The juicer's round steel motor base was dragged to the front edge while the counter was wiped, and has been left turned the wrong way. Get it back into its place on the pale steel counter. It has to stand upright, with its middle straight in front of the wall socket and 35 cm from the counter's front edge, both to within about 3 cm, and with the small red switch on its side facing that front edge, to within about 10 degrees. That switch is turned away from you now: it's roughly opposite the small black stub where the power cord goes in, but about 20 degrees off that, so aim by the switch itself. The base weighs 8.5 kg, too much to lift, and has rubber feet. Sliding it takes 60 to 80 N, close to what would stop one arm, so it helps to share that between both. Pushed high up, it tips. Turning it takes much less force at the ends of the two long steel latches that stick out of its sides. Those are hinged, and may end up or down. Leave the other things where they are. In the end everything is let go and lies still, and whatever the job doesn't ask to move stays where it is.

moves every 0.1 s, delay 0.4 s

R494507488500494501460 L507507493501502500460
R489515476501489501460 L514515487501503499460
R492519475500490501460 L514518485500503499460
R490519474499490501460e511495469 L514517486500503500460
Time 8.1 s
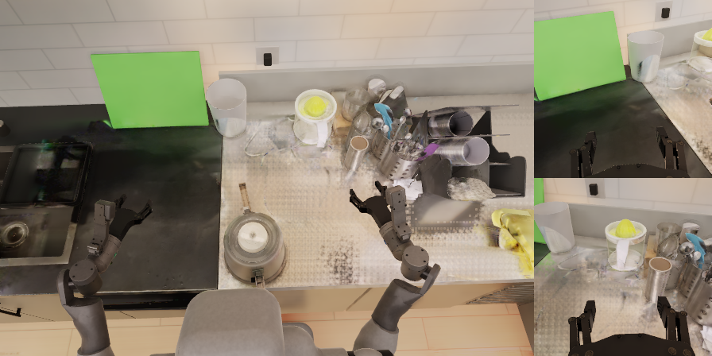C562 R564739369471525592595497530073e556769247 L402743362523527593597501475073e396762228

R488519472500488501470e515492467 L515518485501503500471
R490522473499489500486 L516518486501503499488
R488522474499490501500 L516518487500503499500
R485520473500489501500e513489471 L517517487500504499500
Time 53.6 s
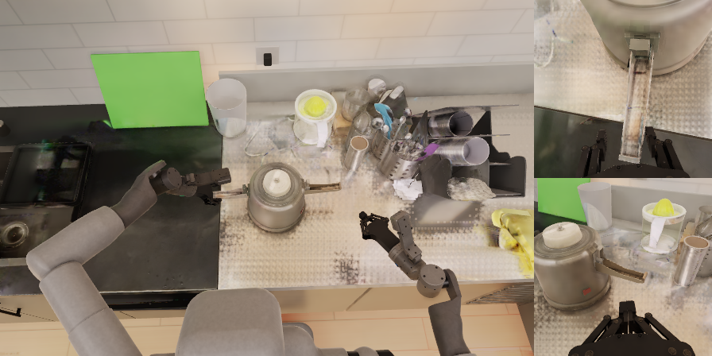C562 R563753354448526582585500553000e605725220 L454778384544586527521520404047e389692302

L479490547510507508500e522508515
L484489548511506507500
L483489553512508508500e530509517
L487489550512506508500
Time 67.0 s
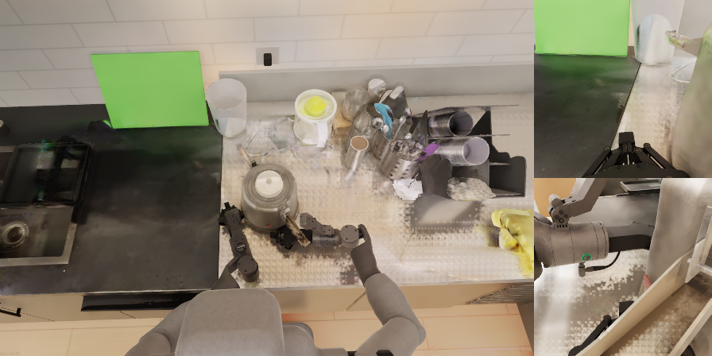C562 R496796353402520510510500599000e581753275 L460794382469516594595500531000e424769266

R498496505501501501500 L505498501501502499500
R498495505e504495504 L508497502e506502495
R498496504e505494505 L507497501e507502495
L507497501
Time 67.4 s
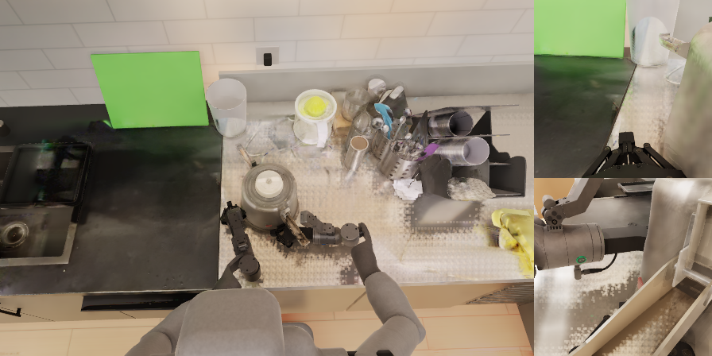C562 R496795354402519511511500599000e581753276 L461793382470516594595499530000e425769266

R499499502 L507497501
R499499502 L507497501
R499499502 L507497501
R499499502 L507497501
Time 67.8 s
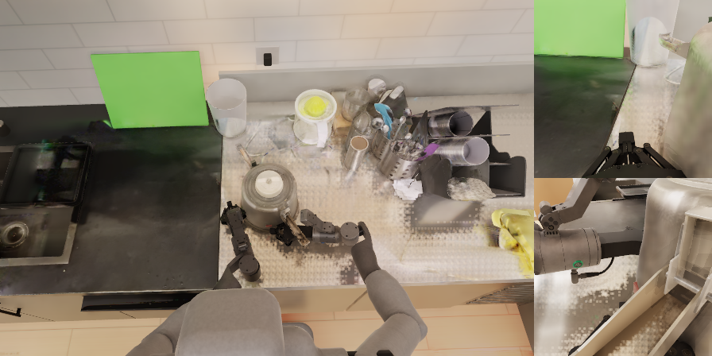C562 R495794354402518511511500599000e581752277 L461794382470516594595499530000e425769265

R499499502 L507497501
R499499502 L507497501
R499499502 L507497501
R499497506501501500500 L509496503
R499495509501502501500 L511495504501503499500
R499493511 L514494504501503498500
R498491513501503501500 L516493504502504498500
R498490515502504502500 L518492505502504498500
R498488518502504502500 L522490506502505498500e508500502
R498486520503505502500 L524489507503506497500e509500503
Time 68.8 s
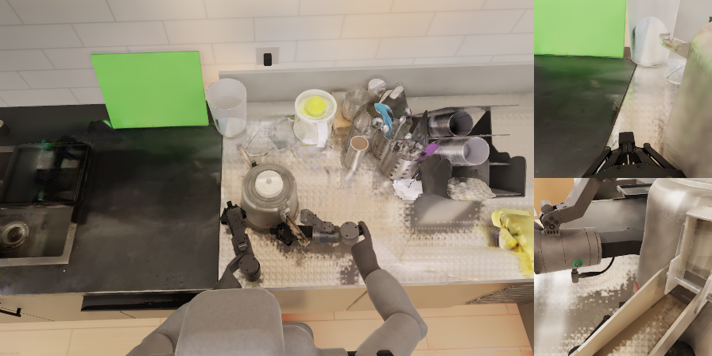C562 R495794354402518510511500599000e581751277 L461794382470516594595499531000e425769265

R498484522503506502500 L523490506503505497500
R498482524503506503500 L535485510504508496500e513500504
R498480526503507504500 L525487506503506497500
R497476532504508504500e498495510 L539483510504508496500e515500504
